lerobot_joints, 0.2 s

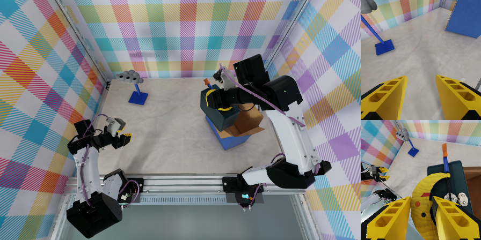R joints 30 83 117 -83 -13 11, 254 -122 384, 44 51 -73, 47 -83 -29, 39. L joints 28 51 41 -52 49 56, 226 281 171, 61 -53 -58, -66 -75 0, 54. Camera -109 0 850, 51 1 -86, 0 -100 -2
{"right_j1.pos": 30.1, "right_j2.pos": 83.0, "right_j3.pos": 116.9, "right_j4.pos": -83.0, "right_j5.pos": -13.2, "right_j6.pos": 10.6, "right_grip.pos": 42, "left_j1.pos": 27.7, "left_j2.pos": 51.1, "left_j3.pos": 40.8, "left_j4.pos": -52.2, "left_j5.pos": 49.0, "left_j6.pos": 55.7, "left_grip.pos": 57}

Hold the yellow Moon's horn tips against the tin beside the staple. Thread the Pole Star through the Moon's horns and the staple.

{"right_j1.pos": 19.6, "right_j2.pos": 78.2, "right_j3.pos": 112.5, "right_j4.pos": -81.5, "right_j5.pos": -16.6, "right_j6.pos": 3.2, "right_grip.pos": 0, "left_j1.pos": 27.7, "left_j2.pos": 51.1, "left_j3.pos": 40.8, "left_j4.pos": -52.2, "left_j5.pos": 49.0, "left_j6.pos": 55.7, "left_grip.pos": 57}
